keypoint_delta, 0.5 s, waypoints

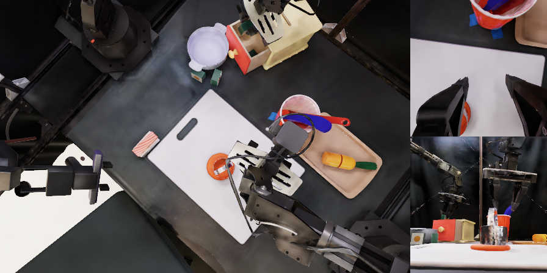R 133 590 37, 27 87 42, 85 -1 -52, 47. L 94 581 357, -7 97 23, -46 -23 86, 20. Camera 705, -2 99 13, 100 2 0

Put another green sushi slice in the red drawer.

R499500501497500502503500495 L501519500505505484487496518
